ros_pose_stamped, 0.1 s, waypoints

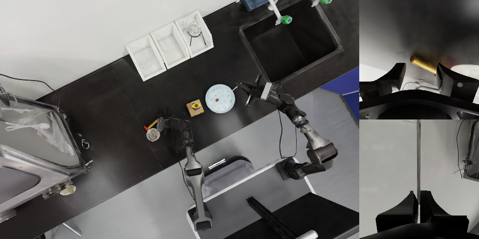R 558 -157 338, 78 63 1, -63 78 1, 2. L 615 281 22, 50 57 -65, -84 51 -20, 49. Camera 461 208 1237, 8 -4 -100, -45 -89 0
right_pose: {position: {x: 0.5579, y: -0.1573, z: 0.3382}, orientation: {x: -0.233, y: 0.664, z: 0.241, w: 0.668}}
right_gripper: {position: 0.0020}
left_pose: {position: {x: 0.6150, y: 0.2815, z: 0.0223}, orientation: {x: -0.481, y: 0.771, z: 0.119, w: 0.399}}
left_gripper: {position: 0.0490}

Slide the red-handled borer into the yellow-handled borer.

right_pose: {position: {x: 0.5580, y: -0.1574, z: 0.3381}, orientation: {x: -0.234, y: 0.665, z: 0.238, w: 0.668}}
right_gripper: {position: 0.0000}
left_pose: {position: {x: 0.6153, y: 0.2814, z: 0.0124}, orientation: {x: -0.477, y: 0.775, z: 0.120, w: 0.397}}
left_gripper: {position: 0.0360}
